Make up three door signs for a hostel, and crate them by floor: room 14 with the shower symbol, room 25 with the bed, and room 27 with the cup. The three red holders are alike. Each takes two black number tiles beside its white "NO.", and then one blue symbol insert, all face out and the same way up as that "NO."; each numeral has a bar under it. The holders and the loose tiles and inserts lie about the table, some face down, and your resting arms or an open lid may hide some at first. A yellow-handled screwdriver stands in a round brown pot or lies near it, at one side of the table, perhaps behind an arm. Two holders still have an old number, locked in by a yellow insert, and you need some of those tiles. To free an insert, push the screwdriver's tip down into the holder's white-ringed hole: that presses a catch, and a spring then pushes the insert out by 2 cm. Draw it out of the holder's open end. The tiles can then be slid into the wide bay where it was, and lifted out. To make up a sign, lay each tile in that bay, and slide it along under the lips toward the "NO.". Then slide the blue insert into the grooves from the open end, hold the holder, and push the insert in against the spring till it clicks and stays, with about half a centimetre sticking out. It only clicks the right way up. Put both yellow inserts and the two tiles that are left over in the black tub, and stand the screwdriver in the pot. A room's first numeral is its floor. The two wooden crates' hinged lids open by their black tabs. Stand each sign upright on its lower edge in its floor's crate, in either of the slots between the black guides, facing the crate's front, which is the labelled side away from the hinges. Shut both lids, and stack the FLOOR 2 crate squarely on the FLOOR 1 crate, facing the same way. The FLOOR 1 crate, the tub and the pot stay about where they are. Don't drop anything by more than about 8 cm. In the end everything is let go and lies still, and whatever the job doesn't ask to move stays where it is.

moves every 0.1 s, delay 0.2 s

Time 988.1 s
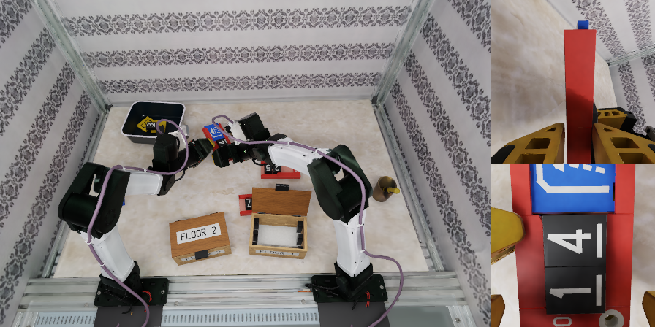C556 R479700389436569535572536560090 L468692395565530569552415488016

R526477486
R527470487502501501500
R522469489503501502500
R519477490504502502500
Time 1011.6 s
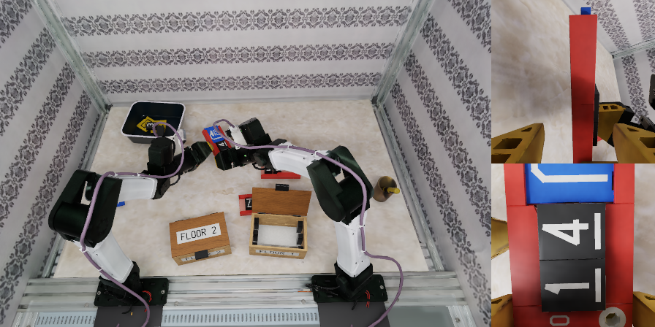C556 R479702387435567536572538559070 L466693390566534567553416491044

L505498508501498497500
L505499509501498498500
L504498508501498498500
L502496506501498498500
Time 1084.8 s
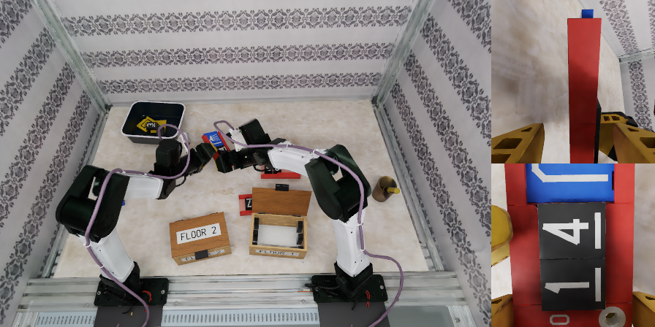C556 R478705385434570528570542558070 L468698391563538568552415500044

hold
hold
L500499500500501500464
L500499500500501500464
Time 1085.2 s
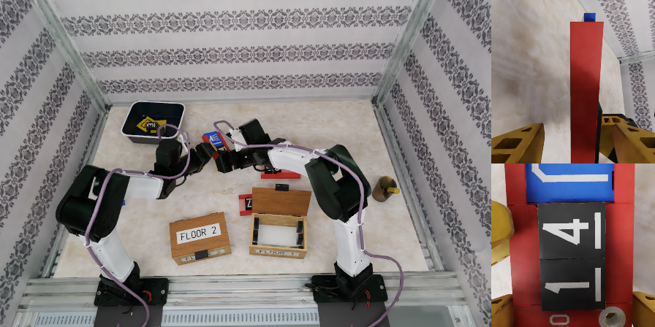C556 R478705385434570528570542558070 L468698391562538568552415501044

L500500500500501500481
L499501500499500500493
L499501500499500500493
L499501500499500500493
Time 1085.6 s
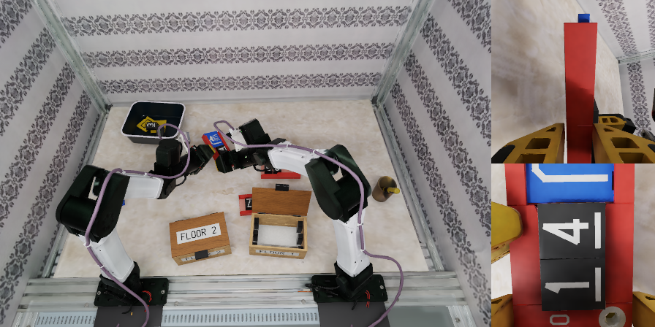C556 R479705385434570528570542558070 L468697391563538568552414500016

hold
hold
R500501500500499500522
R500501500500499500522
R500501500500499500515
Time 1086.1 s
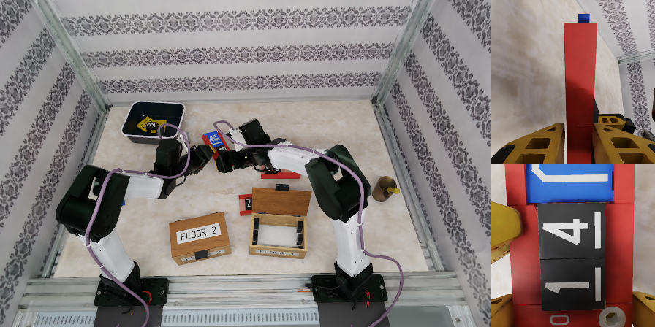C556 R478705385434570528570542558075 L468697391563538568552415500016

R500503499 L501496502
R501504499 L501494502503500499490
R501504499 L501494502503500499490
R510499493497499499500 L501494502503500499490
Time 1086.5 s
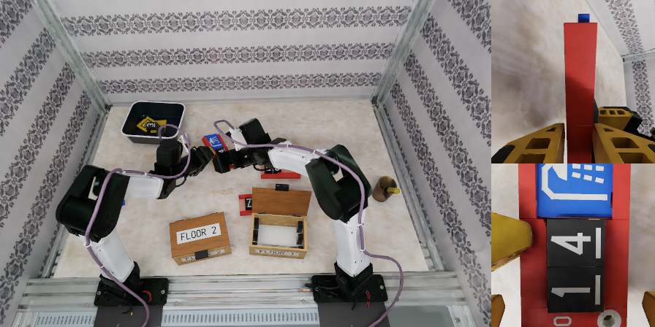C556 R478704385434569529569542559090 L468699390562541567553415503016

R519496487495499498500 L501494502503500499490
R528486482492500499500 L495497496501500500490
R536482478489501499500 L489501490498500502490
R537486477486501498500 L487504485496501503490
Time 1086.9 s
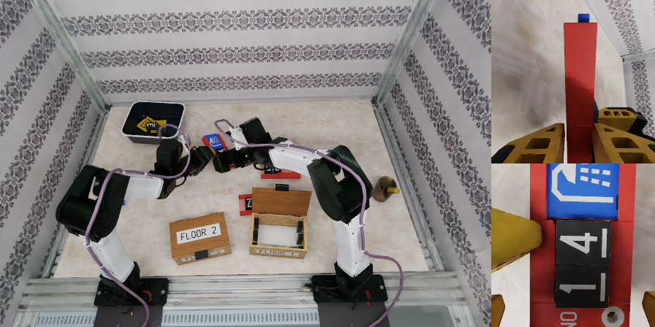C556 R479701384432568528568542560090 L468699390562540567553415502016

R528492486485502499500 L489499490494501504490
R518499494485502500500 L493494495493503505490
R511500502486503501500 L498490499493504506490
R507498505488504501500 L501485502495504505490
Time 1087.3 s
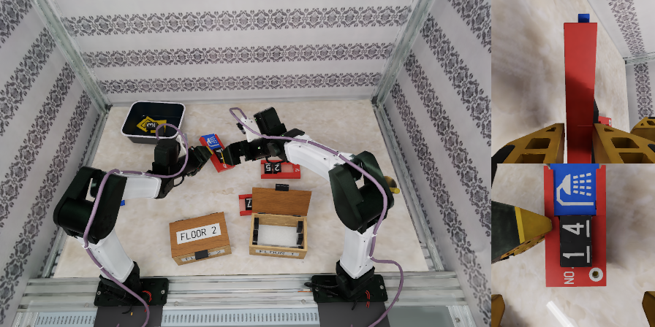C556 R488690383431567526568547556090 L465699390560544566554416507016

R502508503490503500500 L503484502498504503490
R499520499490502498500 L503489499498504502490
R498527497490501497500 L503491498499504502490
R497529498490501497500 L504490499500504502490
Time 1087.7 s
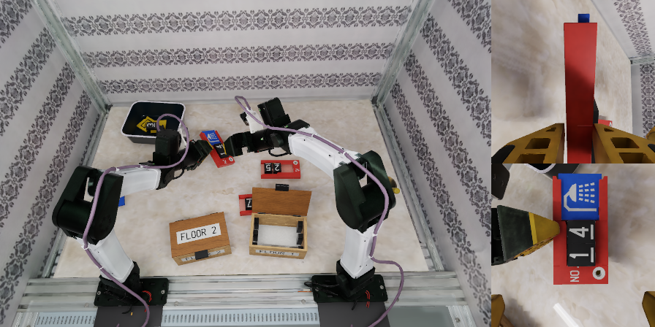C556 R488684386429564528567550556090 L466696393560547565556418508016

R497530499490501497500 L505490499500505501490
R495529500491501497500 L505491500500505501490
R494528500492501497500 L506493499500504501490
R494525500493501498500 L506496498499504501490
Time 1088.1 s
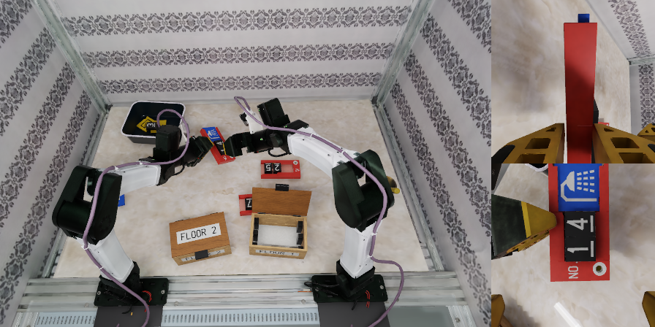C556 R488685386429565527567550555090 L467693395560547565557418507016

R494524499493501498500 L505500496498504502490
R496523500493501498500 L503503495498504502490
R496523500494501498500 L502504494498504502490
R497522500494501498500 L502505494498504502490
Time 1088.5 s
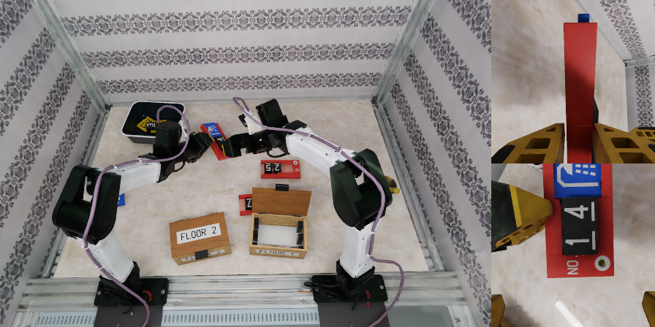C556 R487686386429566526567551554090 L467691397560546566556418506016

R497522500494501498500 L502505494498504502490
R497519500494501498500 L502505494498504501490
R498512500496501498500 L502504494498503501490
R499503500 L502502495498503500490
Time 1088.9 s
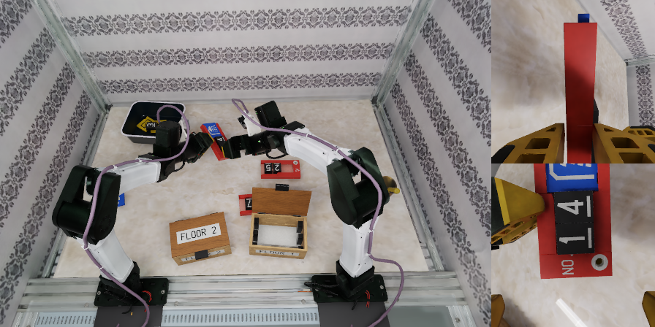C556 R486691386430568523568552552090 L467691396560547565558418506016

L502501497
hold
R502501499 L501498500
R502501499 L500498501
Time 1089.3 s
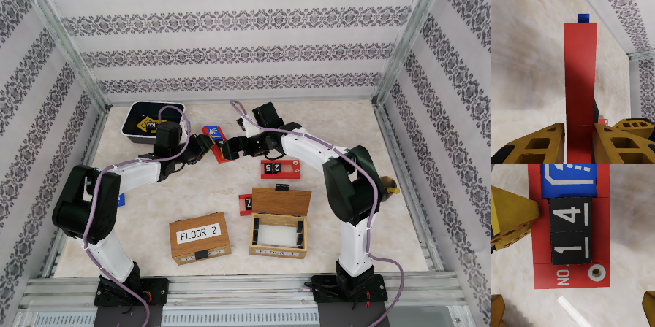C556 R486692386430568523568553551090 L468692395562549562558419506016

R502501499
R502501499
R502501499
R502500499
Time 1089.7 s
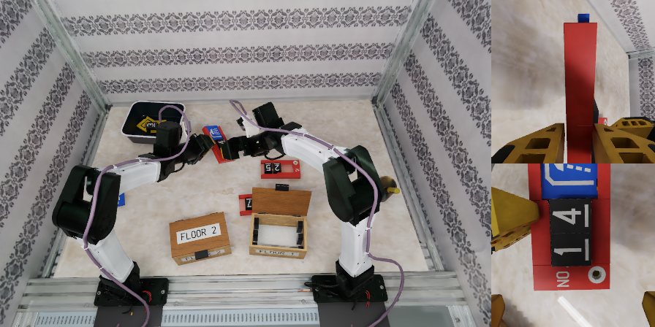C556 R486692386430568523568553551090 L468692395562548562558419506016

hold
hold
hold
hold
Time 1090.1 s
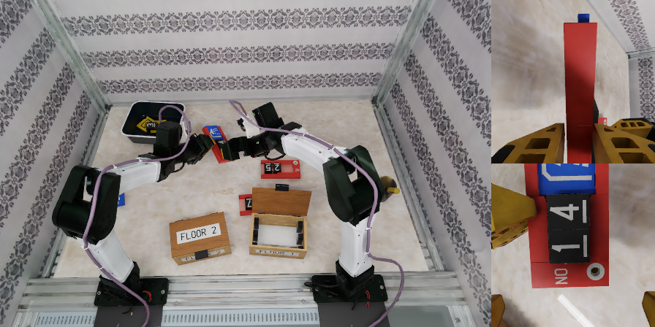C556 R486692385431569522569553550090 L468692395562548562558419506016

hold
R494501504502500502500
R487504507503501503500
R483509507503500503500
R482513508503500502500
R484516508
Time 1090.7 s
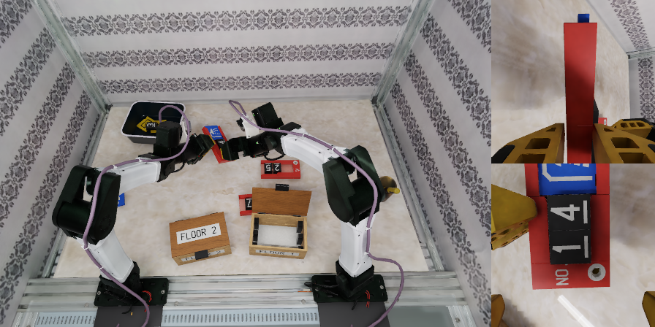C556 R485692385431569523569553550091 L468692395562548562558419506016

R487514509
R490508510
R491506510502500502500
R491507509
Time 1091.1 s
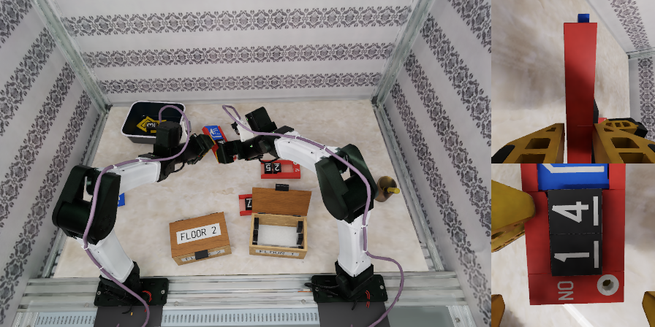C556 R481696385431569522569552550091 L468692395562548562558419506016

R490510508
R490512506
R491511506
R493507506
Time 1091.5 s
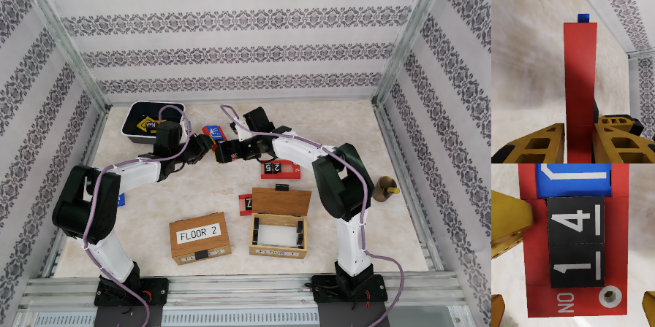C556 R479698386431569522568553550091 L468692395562548562558419506016

R495504507
R495503507
R496503507
R496504506
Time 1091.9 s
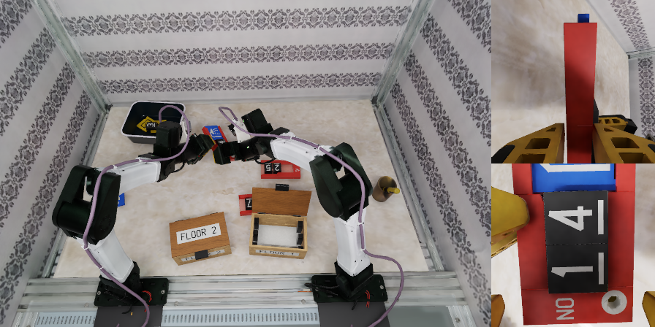C556 R479698386431569522568553550091 L468692395562548562558419506016

R496504505
R498503503
R499501502
hold
